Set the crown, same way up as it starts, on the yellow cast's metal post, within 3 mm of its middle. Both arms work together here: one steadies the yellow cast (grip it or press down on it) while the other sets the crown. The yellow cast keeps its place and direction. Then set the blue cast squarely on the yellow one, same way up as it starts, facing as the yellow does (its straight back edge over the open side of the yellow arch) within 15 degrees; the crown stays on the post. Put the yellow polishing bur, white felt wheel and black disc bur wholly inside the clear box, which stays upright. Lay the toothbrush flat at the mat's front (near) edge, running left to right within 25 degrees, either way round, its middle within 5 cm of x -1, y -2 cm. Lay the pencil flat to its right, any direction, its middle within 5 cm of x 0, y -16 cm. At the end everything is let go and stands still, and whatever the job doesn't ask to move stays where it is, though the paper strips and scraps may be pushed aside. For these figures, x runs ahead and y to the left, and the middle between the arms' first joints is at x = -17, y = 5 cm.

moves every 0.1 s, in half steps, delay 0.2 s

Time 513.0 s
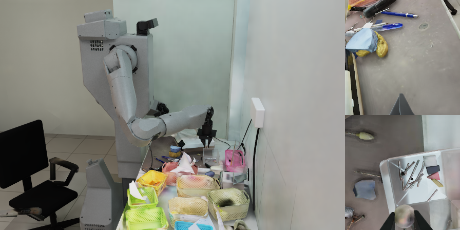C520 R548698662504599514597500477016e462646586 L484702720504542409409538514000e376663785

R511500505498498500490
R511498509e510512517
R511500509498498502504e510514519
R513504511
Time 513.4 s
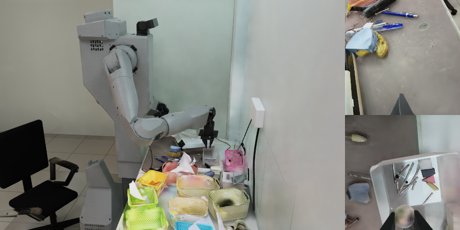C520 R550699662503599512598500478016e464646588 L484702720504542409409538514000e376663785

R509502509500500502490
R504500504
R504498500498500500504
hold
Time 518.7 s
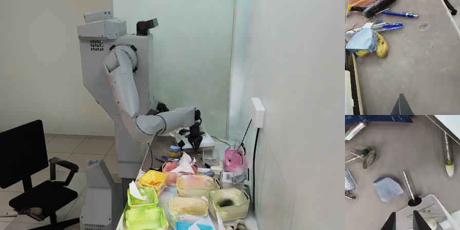C520 R533706667509600497561497579015e464640582 L484702720504542409409538514000e376663785

R512512497496478496500
R512506497496488496500
R512504497496490496500
R512506499496484496500
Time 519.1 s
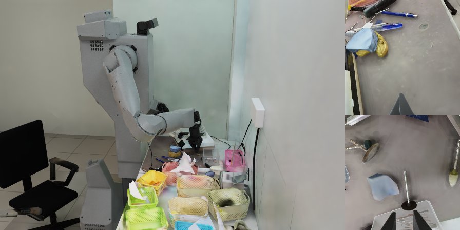C520 R535708667513599496546498589015e465639582 L484702720504542409409538514000e376663785

R512510501498482496500
R512506501498486496500
R510500499498494498500
R508496499
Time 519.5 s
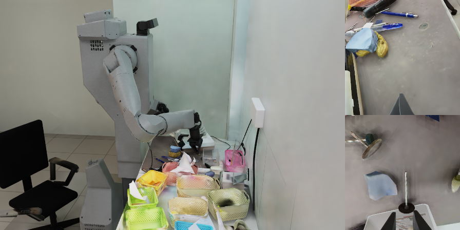C520 R536710667515599495536499593015e465639582 L484702720504542409409538514000e376663785

R508496499
R506498497
R506496497
R504496500
hold
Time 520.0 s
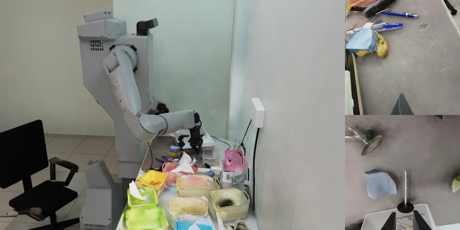C520 R536711667515599495535500594015e466639582 L484702720504542409409538514000e376663785

hold
hold
R492514505
R485524508
R479530510
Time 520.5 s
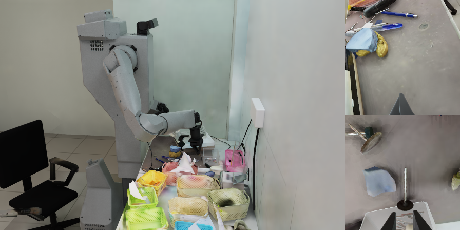C520 R537710667516599495534499594015e466639582 L484702720504542409409538514000e376663785

R481522508
R488520505
R496518502
R496520502
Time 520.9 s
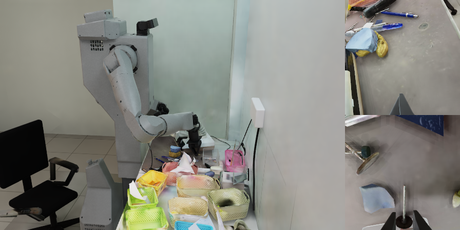C520 R534714668516599495534500594015e465641583 L484702720504542409409538514000e376663785

R492518503
R492520503
R496520500
R498518500
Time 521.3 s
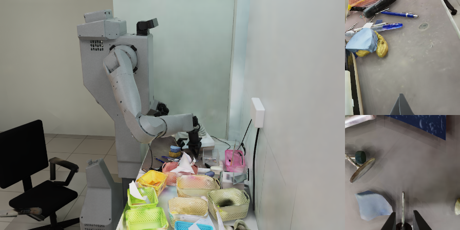C520 R534717668516599495534499594015e465642584 L484702720504542409409538514000e376663785

R496512500500500500485
R496508500500500500485
R494504501
R494504501
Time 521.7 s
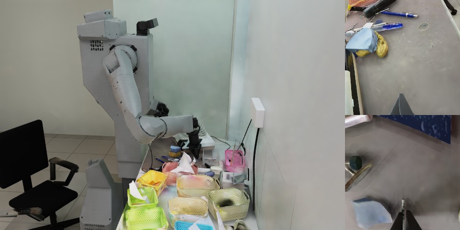C520 R535719668516599495534499594002e465642584 L484702720504542409409538514000e376663785

R494504501
R494506501
R494504501
R496504502
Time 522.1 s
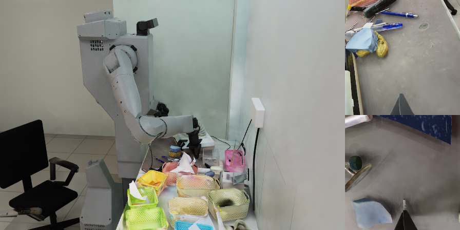C520 R535719668516598495534499594000e465642584 L484702720504542409409538514000e376663785

R496504500
R496502500
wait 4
R496490500
R496478500
R496476500
R506474499
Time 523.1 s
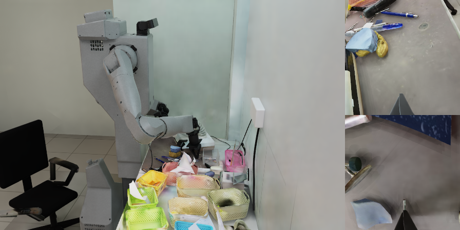C520 R534719669516599495534499594000e465642584 L484702720504542409409538514000e376663785

R511480493
R512486495
R512488495
R514490497
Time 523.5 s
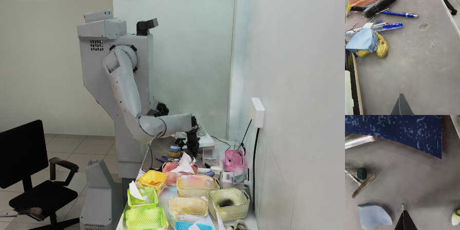C520 R532717670515599495534500594000e464642584 L484702720504542409409538514000e376663785

R514490497
R514488497
R512490497
R508494497
R504496498
hold
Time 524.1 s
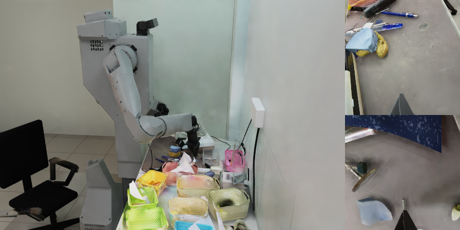C520 R533716669515599495534500594000e465642584 L484702720504542409409538514000e376663785

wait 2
R508502499497496494514
R512504497497494490508
R510504499497494492506
R504508498497494494500
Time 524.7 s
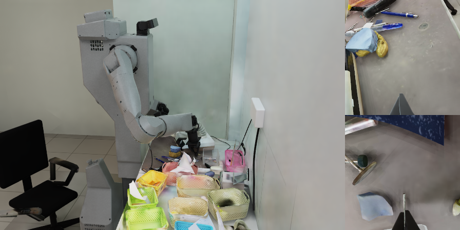C520 R534716669518598494533500594005e465641584 L484702720504542409409538514000e376663785

R508508497497492492500
R506506497497494494500
R500504498
hold
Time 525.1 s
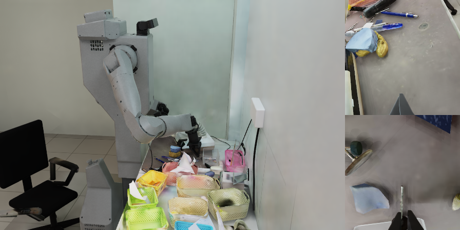C520 R536716668524597493529499596006e465641583 L484702720504542409409538514000e376663785

hold
hold
R498502500500500500506
R500502500500500500506
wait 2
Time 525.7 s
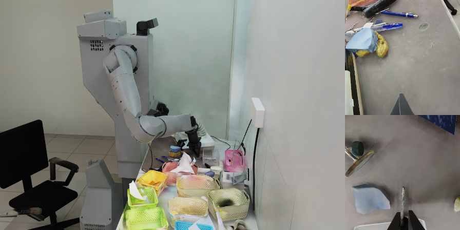C520 R536716668524597493529500596009e464641583 L484702720504542409409538514000e376663785

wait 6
R500506502
R500510502
R500516500
R500516498
R500516502
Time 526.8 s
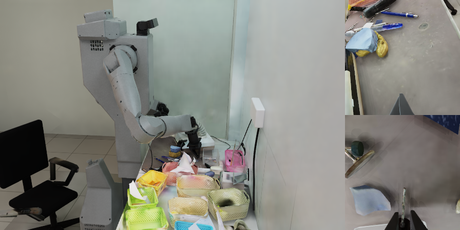C520 R537717668525597493528500596010e464641583 L484702720504542409409538514000e376663785

R496518502
R494514503
R494508503
R496504502
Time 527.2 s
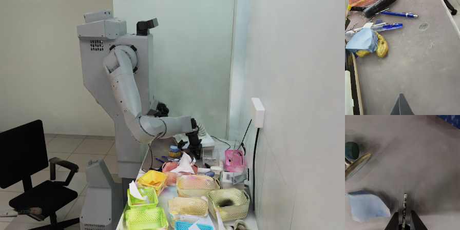C520 R537720668525597493528500596010e465642584 L484702720504542409409538514000e376663785

R496504502
R496504502
R496504502
R500500500
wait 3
R500500500500500500489
R500500500500500500489
hold
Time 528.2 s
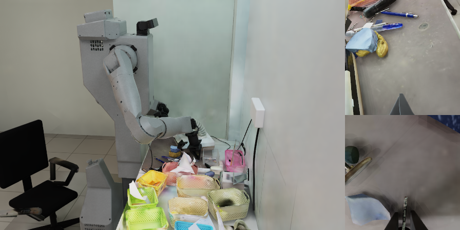C520 R537720667525596492528500596006e464642584 L484702720504542409409538514000e376663785

hold
hold
hold
hold
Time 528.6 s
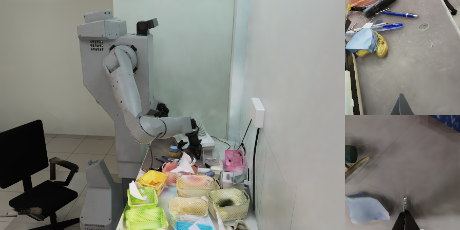C520 R537720668525596493528500596001e464642584 L484702720504542409409538514000e376663785

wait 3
R496472498
R492444497
R485410491505500508499
R490388475505502514499
R531410465504502516499
R561448468503500514499
